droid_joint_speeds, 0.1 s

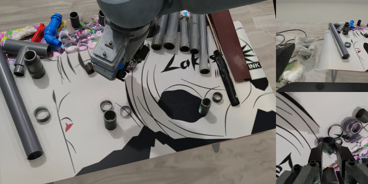R joints 34 72 -83 77 8 -30 -64, 593 -67 55, 25 -9 -97, 86 48 17, 20. L joints 101 -63 -72 -135 -39 35 25, 415 320 217, 91 -28 -30, -29 -96 2, 101. Camera 221 154 705, 39 -27 -88, -57 -82 0

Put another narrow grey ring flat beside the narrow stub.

[-0.11, -0.67, 0.25, 0.21, 0.34, 0.58, 0.01, 0.85, 0.00, 0.00, 0.00, 0.00, 0.00, 0.00, 0.00, 0.00]
